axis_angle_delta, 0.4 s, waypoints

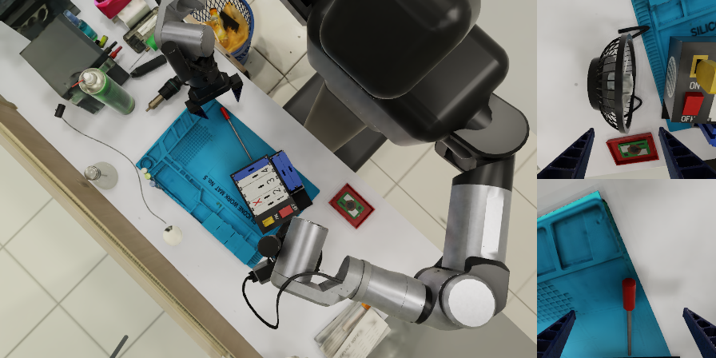R 239 -280 46, 7 25 -97, -96 28 0, 103. L 371 147 182, 2 9 -100, -28 -96 -9, 63. Camera 352 21 1051, -6 -5 -100, -69 72 0

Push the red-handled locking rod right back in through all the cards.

right position: 0.1 0.0 0.1; rotation: 0.40 0.57 -0.71 0.1; gripper: 10.3
left position: -2.2 -5.6 0.0; rotation: -0.98 0.15 -0.14 2.9; gripper: 1.6
